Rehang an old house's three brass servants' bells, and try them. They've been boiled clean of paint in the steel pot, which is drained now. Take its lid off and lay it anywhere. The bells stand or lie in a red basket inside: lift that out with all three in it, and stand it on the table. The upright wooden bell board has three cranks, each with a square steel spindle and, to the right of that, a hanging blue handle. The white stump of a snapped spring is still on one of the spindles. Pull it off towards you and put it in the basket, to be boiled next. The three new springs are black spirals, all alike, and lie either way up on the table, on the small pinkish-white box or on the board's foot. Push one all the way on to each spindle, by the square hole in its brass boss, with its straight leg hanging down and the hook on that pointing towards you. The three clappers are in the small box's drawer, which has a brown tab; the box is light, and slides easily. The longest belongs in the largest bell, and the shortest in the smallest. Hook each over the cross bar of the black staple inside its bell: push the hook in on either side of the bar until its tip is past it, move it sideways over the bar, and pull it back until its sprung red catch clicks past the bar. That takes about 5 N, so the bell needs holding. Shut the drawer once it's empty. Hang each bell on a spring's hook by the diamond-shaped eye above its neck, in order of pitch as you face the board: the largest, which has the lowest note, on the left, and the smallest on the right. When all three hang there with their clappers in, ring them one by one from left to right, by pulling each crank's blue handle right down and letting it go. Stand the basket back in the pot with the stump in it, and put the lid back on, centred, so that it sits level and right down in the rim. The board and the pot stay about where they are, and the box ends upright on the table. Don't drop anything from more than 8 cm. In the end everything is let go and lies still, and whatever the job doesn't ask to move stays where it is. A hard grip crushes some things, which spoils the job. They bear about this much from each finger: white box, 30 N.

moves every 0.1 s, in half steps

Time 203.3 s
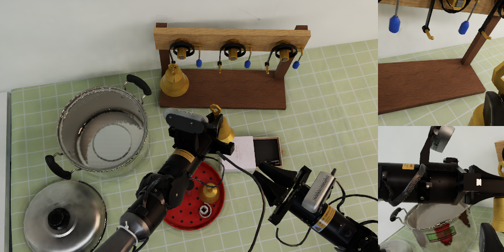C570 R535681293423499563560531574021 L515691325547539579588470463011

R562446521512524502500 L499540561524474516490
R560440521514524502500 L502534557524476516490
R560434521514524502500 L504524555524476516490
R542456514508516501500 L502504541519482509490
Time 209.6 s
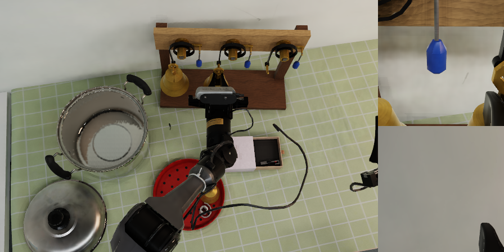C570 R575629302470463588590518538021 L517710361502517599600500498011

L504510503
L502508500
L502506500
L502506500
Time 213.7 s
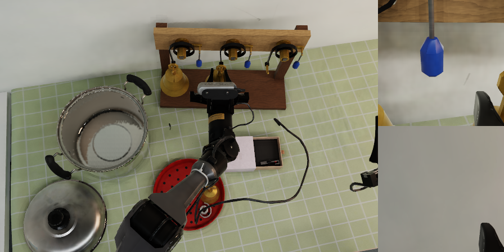C570 R575629302470463588590518538021 L518712364501518598600501499026

L500504500
hold
hold
hold
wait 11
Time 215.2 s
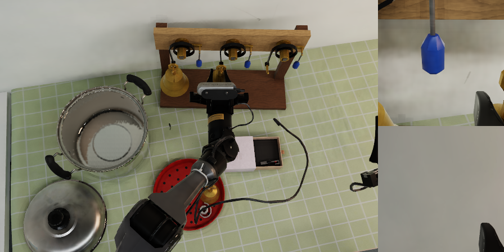C570 R575629302470463588590518538021 L518712364501518598600501499026

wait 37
R489524504498498498500 L502500474
R478546509495494495500 L505498450
R468570513489492492500 L500494443
R463586519485492492500 L500490445
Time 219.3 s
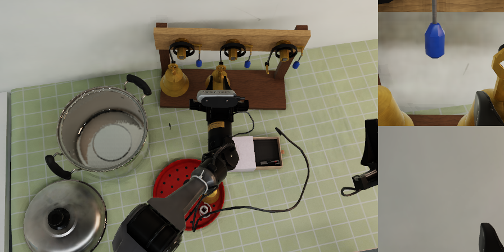C570 R572634302466465587590516541021 L518712358501519598600501499026

R460596522481494489500 L497488451
R471576520485496492500 L495492465
R471574518485498492500 L484484473504498499500
R467580515483496489500 L473476478
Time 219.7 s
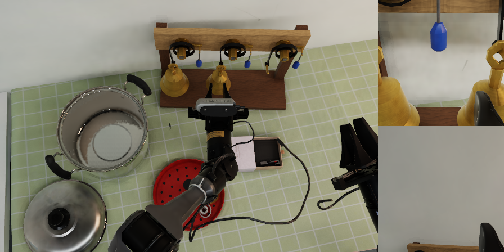C570 R566645304461472588588516544021 L516710353501518598600501499026

R461592517482496487500 L464468481506496499500
R470578514483498489500 L470472487504494499500
R466578511486498488500 L460464486506494499500
R462582509484498487500 L446454482508494499500
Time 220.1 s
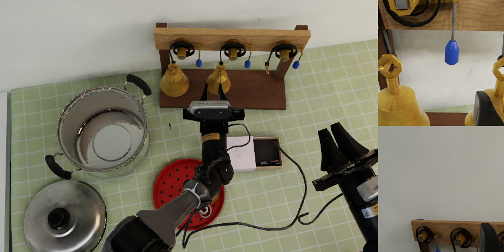C570 R561656305458481589588516545021 L513705350501516599600500499026

R458592508480498487500 L434446480508492499500
R469576506484498487500 L447454486508494499500
R469576502484500487500 L448454484508494499500
R462582498482500487500 L444450480508494499500
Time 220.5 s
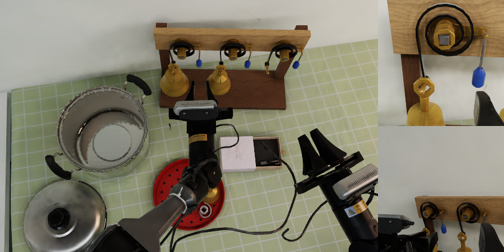C570 R554666306455490589587516546021 L504696348499512599600499501026

R454592495478500485500 L435444476508494499500
R472574498482502487500 L448456484508494499500
R471572492484502485500 L450458484508494499500
R464576487482504483500 L446456480508494499500
